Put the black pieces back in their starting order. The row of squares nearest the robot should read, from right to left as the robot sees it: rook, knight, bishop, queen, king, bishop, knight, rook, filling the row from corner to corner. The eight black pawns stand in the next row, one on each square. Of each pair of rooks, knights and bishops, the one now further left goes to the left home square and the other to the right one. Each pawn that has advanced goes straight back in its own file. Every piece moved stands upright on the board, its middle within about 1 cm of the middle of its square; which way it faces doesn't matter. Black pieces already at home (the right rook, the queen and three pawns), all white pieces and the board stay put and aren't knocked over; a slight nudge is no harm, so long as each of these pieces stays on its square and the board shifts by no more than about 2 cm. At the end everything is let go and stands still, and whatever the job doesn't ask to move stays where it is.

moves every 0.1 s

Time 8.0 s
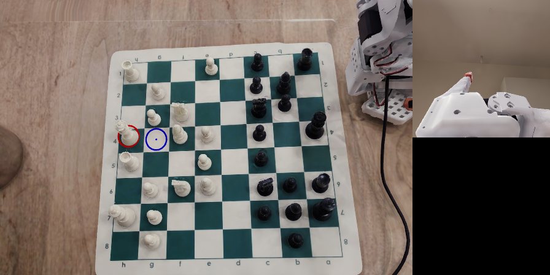C569 R556559315546411498505501600116

R484489500501497488493
R469479500503494477493
R450476503503490466483
R437477505501487458487
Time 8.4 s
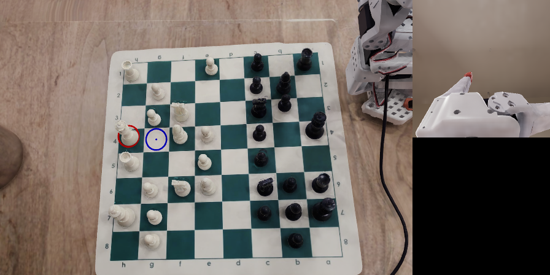C569 R539552315507400498490498599103

R432487508496489455479
R433496511492488456486
R434509515487489455479
R436520517483490455486
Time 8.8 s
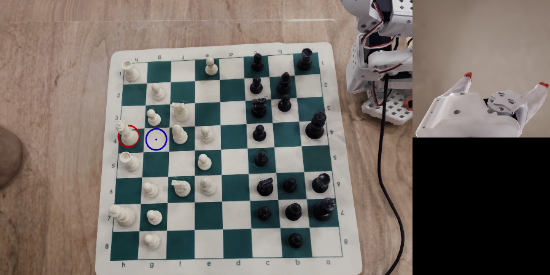C569 R509553319440420505476524594079

R442533519479492455480
R448541521476495455486
R460550522473499455479
R469556522471503455486
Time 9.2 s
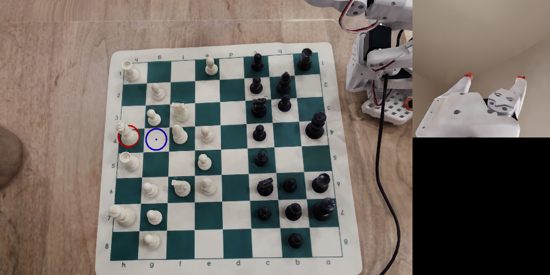C569 R488574326403484517502566575056

R483559520470507456480
R494561518470510457486
R506558514471513458479
R515558512472516457486
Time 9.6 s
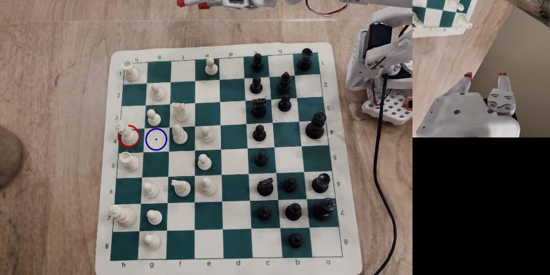C569 R487601331420557520560570539032

R525552507474519457489
R533548504476520455500
R533537501481518460500
R532530499485516464500
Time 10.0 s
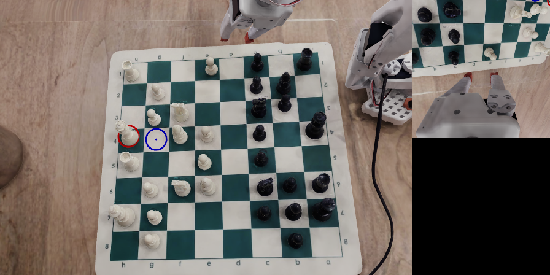C569 R500620331476597509597523503025

R524521499490511473500
R517515499493506480500
R508507501497504490500
R501501502499503498500
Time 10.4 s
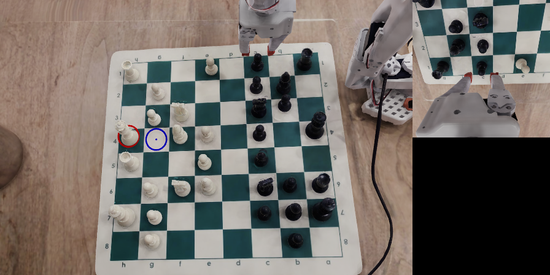C569 R507626330502600502600498496025

R499498503
R500498503
R500499503
R500499503
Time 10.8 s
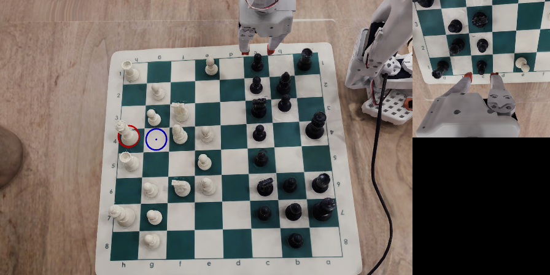C569 R507625330502600502600498495025

R499499502
hold
hold
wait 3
R502510500500500499500
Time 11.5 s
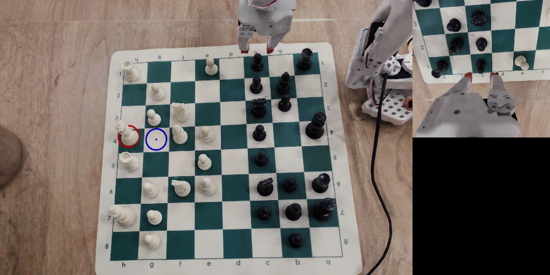C569 R506625330501600502600499494025

R503520499499500498500
R503521499
R500517500500500500500
R495509499501499502487
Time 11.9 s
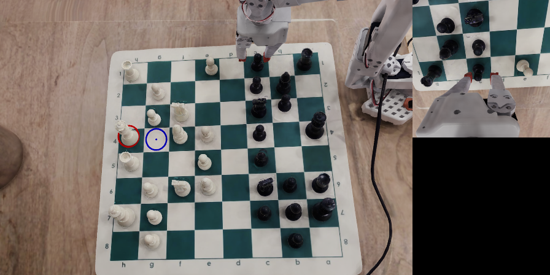C569 R506632331500600502600500494023

R492502498500498502487
R491500499501498502479
R492500500501499503485
R497491498500498501490
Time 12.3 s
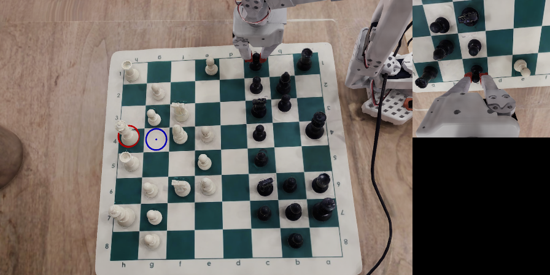C569 R504632331501600502600500493011

R501483497500498499490
R500488498500498500490
R497495499
R499499499
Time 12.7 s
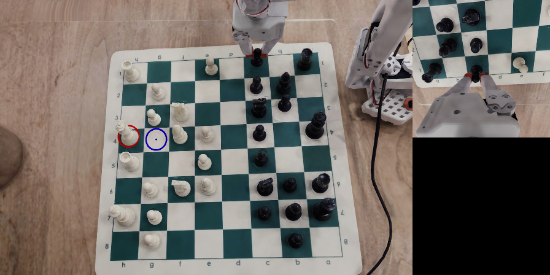C569 R505629331502600502600498493011

R499499499
R499499499
R499499498
hold
hold
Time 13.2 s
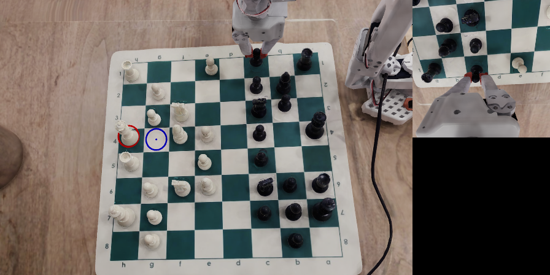C569 R504629331501600502600499493011

hold
hold
R507500499500485499490
R514500499500471499490
R519501499500463498490
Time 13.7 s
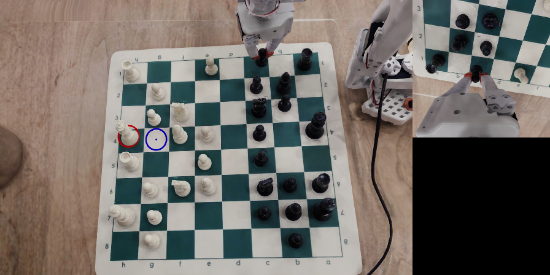C569 R507628330500600502597499526011

R520502498500458498490
R519504498500462499490
R518507499499467498490
R510509500499483498490
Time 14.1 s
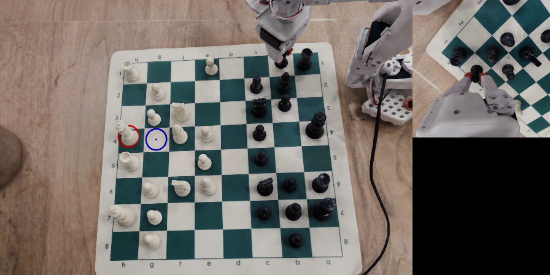C569 R514630329501600502569498572011

R504510501
R502508501500501499508
R502506501
R502504503500501500514
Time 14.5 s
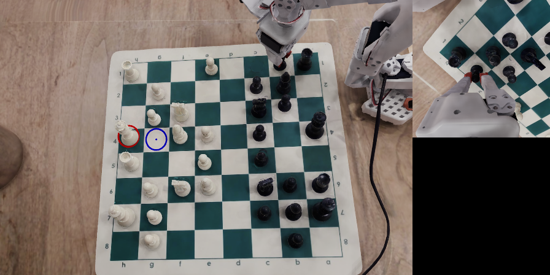C569 R514632329500600503568498573013

R503502506500501501514
R503501504500501500510
R502501502
R502501501
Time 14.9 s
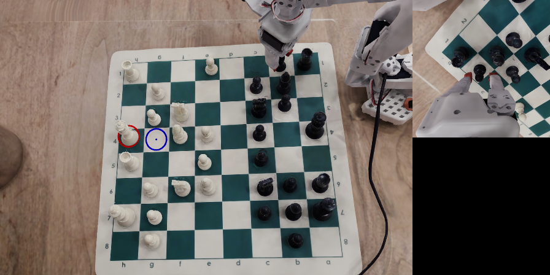C569 R514632330500600503569498573024

R502501501
R502501501
R502501501
hold
hold
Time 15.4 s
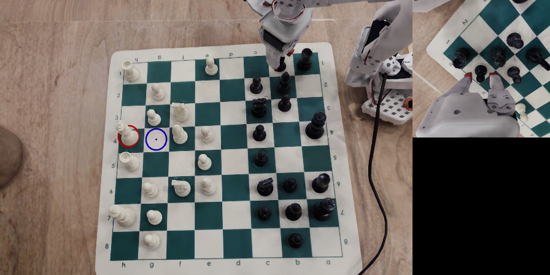C569 R515633330501600502569498572024

hold
R497490502501500502500
R494480503502500504500
R495479491500507502500
R498482479499514499500
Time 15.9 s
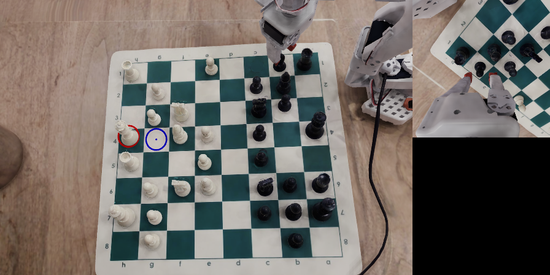C569 R515627328501600502575498566024

R503486473499515496506
R506489473500515494506
R503494484500507497500
R499497495
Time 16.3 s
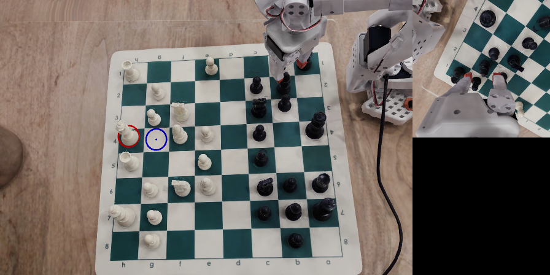C569 R517624320508600501585492553029

R498498499
R498498499
R499498499
hold
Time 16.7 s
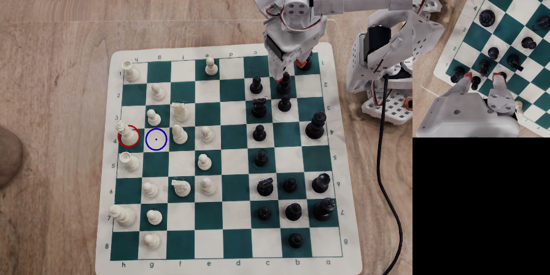C569 R517624320508600501585493553029

hold
hold
hold
hold
R502509500500501497500
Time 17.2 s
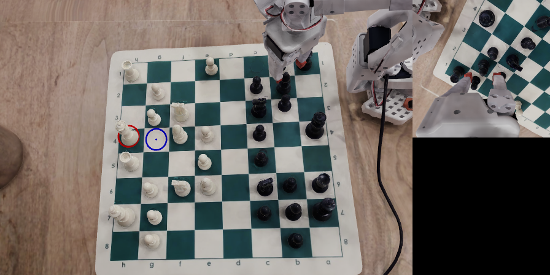C569 R516623320507600501585494553029

R504518500500501495500
R503521500500501497500
R503521499
R501516499500500499500
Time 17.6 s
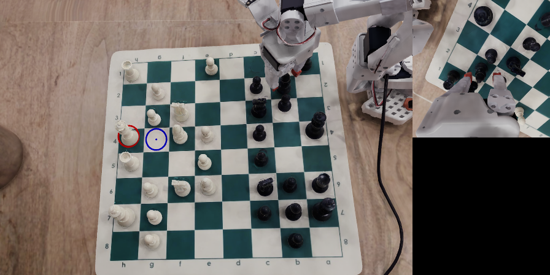C569 R516629320507600501585493552029

R501513500
R498507499500500500488
R495503498500500501488
R494501498500500502474
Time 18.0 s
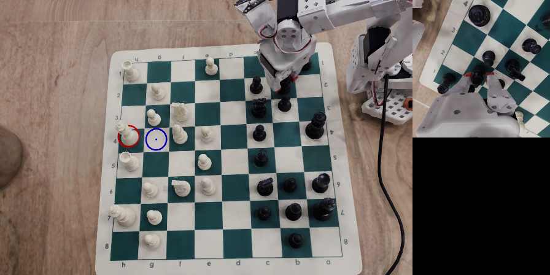C569 R515633320506600502585494552017

R496502499500500501480
R499493500500500500485
R503484500500500498485
R502489500500500499485
